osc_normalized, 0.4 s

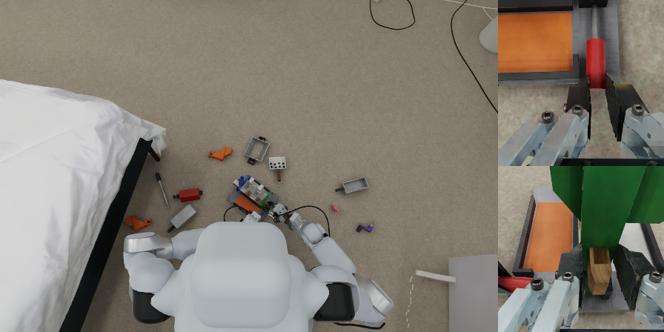R 363 -89 69, 55 68 -49, 78 -63 0, 26. L 290 -43 24, 39 -31 -87, -63 -78 -1, 15. Camera 43 -14 1495, 34 0 -94, 1 -100 0

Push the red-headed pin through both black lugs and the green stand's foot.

[0.001, 0.000, -0.001, 0.000, 0.000, 0.000, 0.74, -0.039, 0.025, 0.012, 0.058, 0.011, 0.028, 1.00]
